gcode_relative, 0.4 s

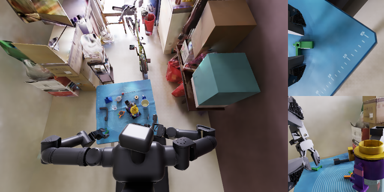R 204 70 261, 23 92 -33, -16 -29 -94, 62. L 166 374 23, 20 -21 -96, 72 69 0, 41. Camera 74 -34 1341, 35 0 -94, -2 -100 -1

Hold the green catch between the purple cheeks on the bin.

T1 G91 G1 X0.0 Y0.0 Z0.0 A0.0 B0.0 C0.0 S63.5
T2 G91 G1 X1.0 Y-0.6 Z-4.4 A0.0 B0.0 C0.0 S36.2
